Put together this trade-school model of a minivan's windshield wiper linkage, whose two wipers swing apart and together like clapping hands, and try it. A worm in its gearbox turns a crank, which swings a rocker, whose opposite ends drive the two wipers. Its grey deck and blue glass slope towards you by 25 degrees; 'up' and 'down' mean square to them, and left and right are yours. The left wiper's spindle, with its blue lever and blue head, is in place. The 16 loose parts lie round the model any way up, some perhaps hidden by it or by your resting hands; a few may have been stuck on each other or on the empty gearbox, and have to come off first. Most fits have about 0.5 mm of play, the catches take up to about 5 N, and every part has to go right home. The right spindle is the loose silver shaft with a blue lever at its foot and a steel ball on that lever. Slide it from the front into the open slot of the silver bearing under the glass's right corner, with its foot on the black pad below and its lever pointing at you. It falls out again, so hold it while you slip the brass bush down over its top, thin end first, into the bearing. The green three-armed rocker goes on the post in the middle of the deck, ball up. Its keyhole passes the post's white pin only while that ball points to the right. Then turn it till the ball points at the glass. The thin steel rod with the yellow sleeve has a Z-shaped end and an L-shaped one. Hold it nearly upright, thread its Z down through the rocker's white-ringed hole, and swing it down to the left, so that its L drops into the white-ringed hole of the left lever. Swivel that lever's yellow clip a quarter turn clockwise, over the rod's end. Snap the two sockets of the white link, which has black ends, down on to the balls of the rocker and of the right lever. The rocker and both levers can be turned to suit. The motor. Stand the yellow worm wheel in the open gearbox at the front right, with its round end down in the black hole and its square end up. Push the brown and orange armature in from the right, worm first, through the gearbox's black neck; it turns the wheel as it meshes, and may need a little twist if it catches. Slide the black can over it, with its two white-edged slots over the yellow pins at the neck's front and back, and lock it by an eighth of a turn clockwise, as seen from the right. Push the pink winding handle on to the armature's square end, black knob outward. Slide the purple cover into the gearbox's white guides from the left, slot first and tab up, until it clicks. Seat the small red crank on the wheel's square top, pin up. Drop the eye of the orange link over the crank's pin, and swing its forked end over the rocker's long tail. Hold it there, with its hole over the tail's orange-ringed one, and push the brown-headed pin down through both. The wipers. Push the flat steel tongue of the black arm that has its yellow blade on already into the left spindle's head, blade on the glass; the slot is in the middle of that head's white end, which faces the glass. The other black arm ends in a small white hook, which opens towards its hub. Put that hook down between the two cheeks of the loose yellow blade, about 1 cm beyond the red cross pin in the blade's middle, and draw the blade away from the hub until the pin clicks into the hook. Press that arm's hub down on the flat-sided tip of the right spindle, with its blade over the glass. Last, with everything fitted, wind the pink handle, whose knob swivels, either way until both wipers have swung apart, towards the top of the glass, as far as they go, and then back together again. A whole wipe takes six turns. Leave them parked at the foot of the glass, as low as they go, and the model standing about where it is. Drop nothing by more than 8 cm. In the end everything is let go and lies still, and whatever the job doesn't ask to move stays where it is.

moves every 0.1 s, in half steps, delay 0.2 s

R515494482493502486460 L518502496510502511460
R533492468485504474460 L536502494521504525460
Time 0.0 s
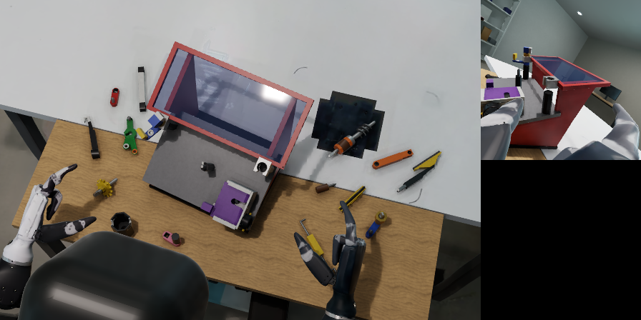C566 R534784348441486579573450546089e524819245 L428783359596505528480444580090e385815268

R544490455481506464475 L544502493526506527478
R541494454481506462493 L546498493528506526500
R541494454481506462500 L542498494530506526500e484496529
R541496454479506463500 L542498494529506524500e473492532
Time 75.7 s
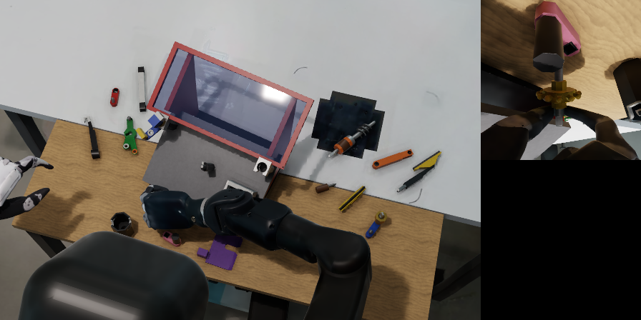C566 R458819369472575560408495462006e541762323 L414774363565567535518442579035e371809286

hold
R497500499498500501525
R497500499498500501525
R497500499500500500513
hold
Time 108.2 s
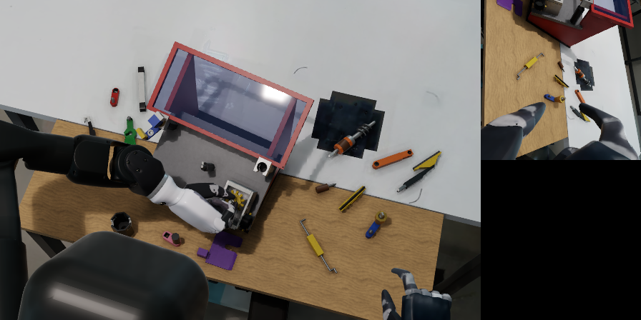C566 R562774318473561575527430566035e579772209 L496797363576537554540538417006e401740362

L501514504
L499512504
L499508503
L499504503
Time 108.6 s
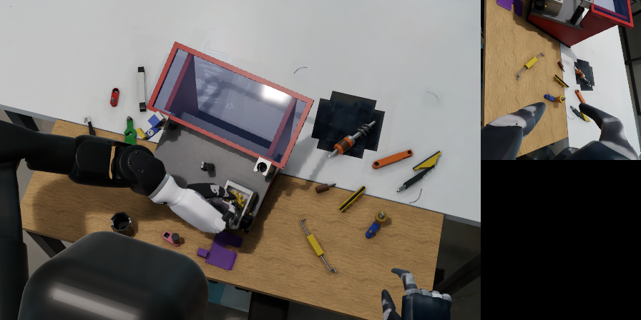C566 R562774318473561575527430566035e579772209 L496799363576538554540538417006e402741362

L499502503
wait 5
L499506503
L499510504
L501512504
L501512504
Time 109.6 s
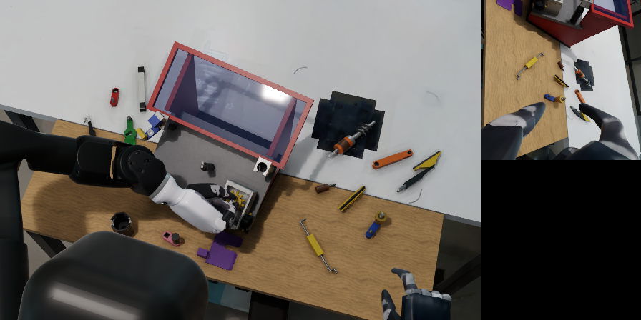C566 R562774318473561575527430566035e579772209 L496800363576537553540539417006e402742362

L501512504
L501512504
L501512504
L501512504
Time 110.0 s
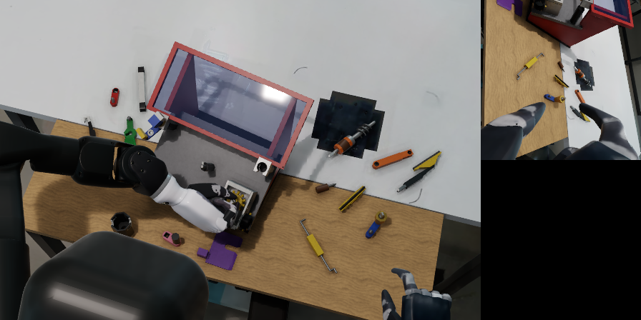C566 R562774318473561575527430566035e579772209 L496802364576537554540539417006e403743363

L501510504
L501506502501500502499
L498504501
hold
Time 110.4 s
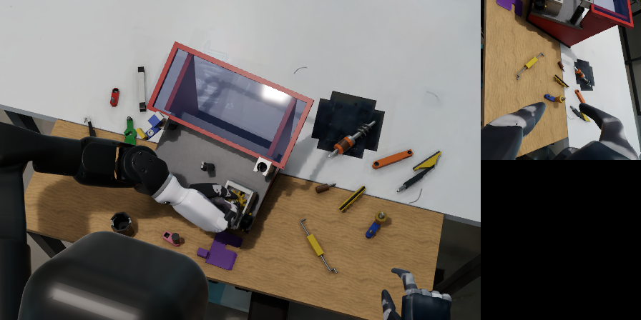C566 R562774318473561575527430566035e579772209 L497803365576537553540538417006e403744363

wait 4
L500502500501498502528
L500502500500498500528
L499502498498500501515
L503496497499502498505
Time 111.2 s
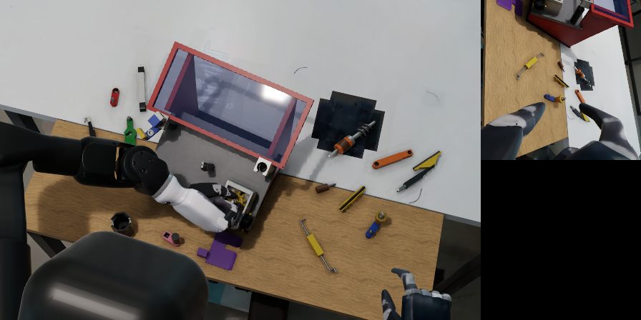C566 R562774318473561575527430566036e579772209 L496804365575538554540539417016e403744363

L498492494
L493490492
L493492492
L492492494
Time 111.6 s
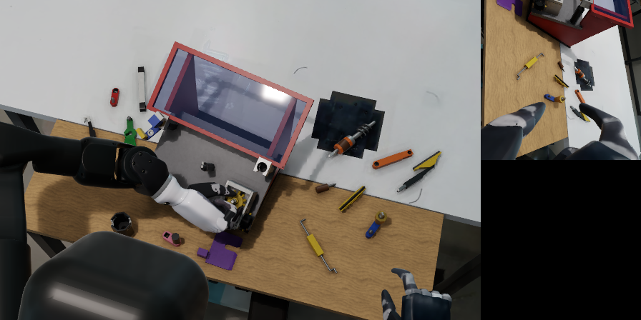C566 R562774318473561575527430566036e579772209 L496804364575538554539539417023e403744362

L489492493
L489492491
L487492494
L492494494
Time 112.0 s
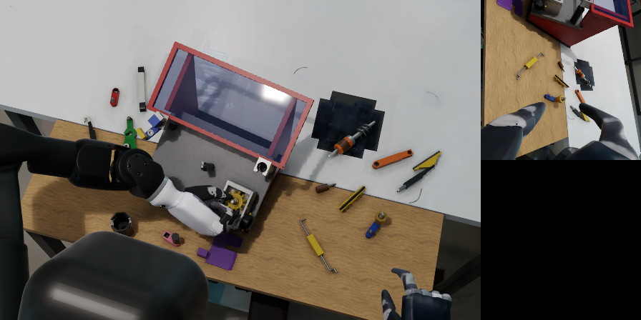C566 R562774318473561575527430566036e579772209 L494803363575538553539539417023e401743362

L495498498
hold
hold
hold
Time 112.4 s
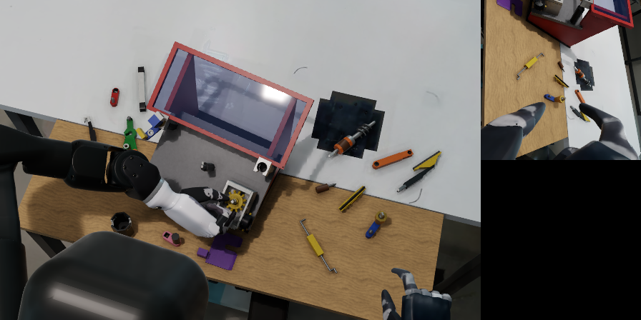C566 R562774318473561575527430566036e579772210 L493803362575538553540539417023e399743362

R496514527495498487505 L479490494495496498500
R493528553490494476505 L458482489492494496500
R499502547498494482500 L466486495492494496500
R502486556504494480500e506540561 L475490500487490492514
R496512563495492474500e502550575 L478490499478484486514
R489512561498492482500 L478492499479486488508
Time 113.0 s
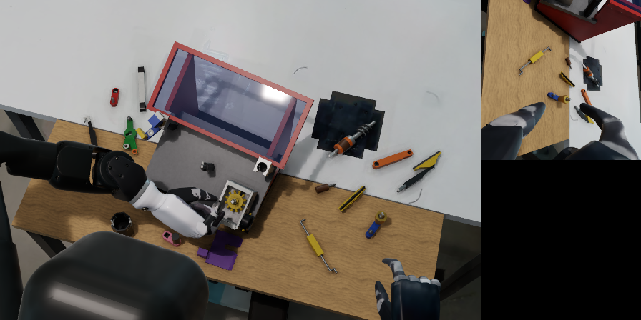C566 R560780324479569569517433572037e582774218 L487800361574539554543535417026e393742360

R488500565502492480500 L475492500479486488500
R490508571497490473500e499536585 L473488501477484487500
R494504563497492480500e489542573 L473492501479486488500
R488504565501492483500 L470490500479486488500e454528476
